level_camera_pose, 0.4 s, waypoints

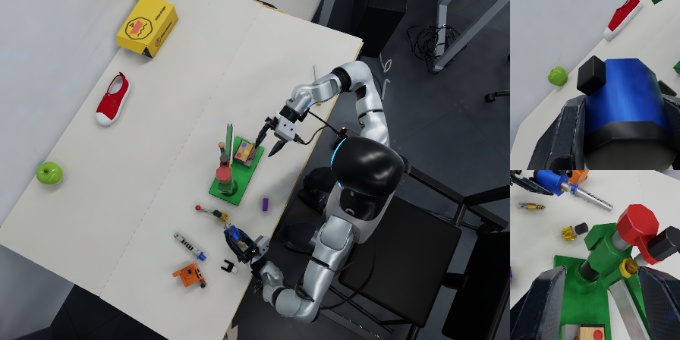R 26 902 280, -56 47 -68, -83 -37 43, 40. L -68 1052 60, -68 -2 73, 54 66 53, 38. Camera 1159, 0 97 24, 100 0 0
R507725320444547432417463543040 L483763265432498573554566553038

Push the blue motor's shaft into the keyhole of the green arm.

R507725320444547432417463543041 L477758271454492588532592525000
